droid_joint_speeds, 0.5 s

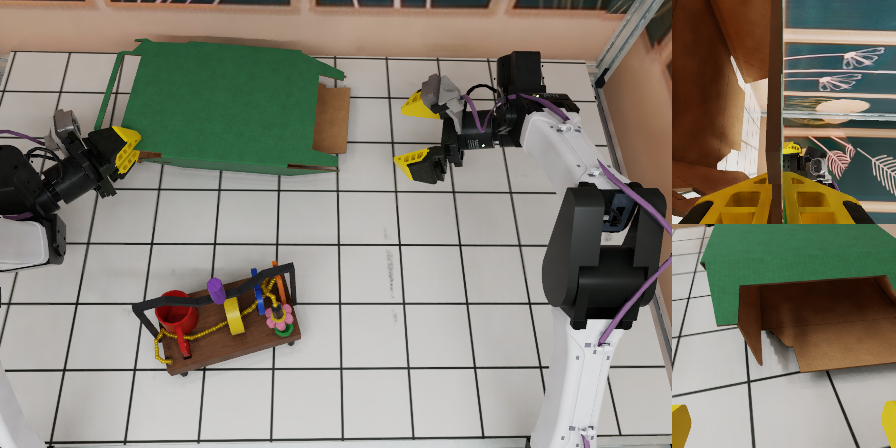R joints 2 135 108 -40 -66 -63, 512 -161 125, 18 91 -38, 98 -20 -1, 92. L joints 11 129 60 67 59 -90, 506 254 118, 66 -75 -2, 3 0 100, 3. Camera 1 -4 859, 44 -5 -90, -3 -100 5

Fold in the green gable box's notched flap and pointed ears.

[0.00, 0.00, 0.00, 0.00, 0.00, 0.00, 0.00, 0.00, -0.02, -0.10, 0.06, 0.02, 0.00, 1.00]
